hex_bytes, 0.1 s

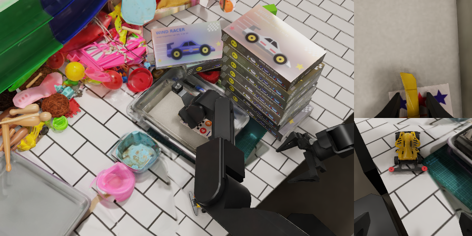R 300 1045 466, -80 57 -17, -22 0 98, 92. L 32 1129 672, -32 90 29, 68 0 74, 27. Camera 1151, 0 86 51, 100 0 0

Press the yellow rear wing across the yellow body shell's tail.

80080080080080080011A800800800800800800FFF
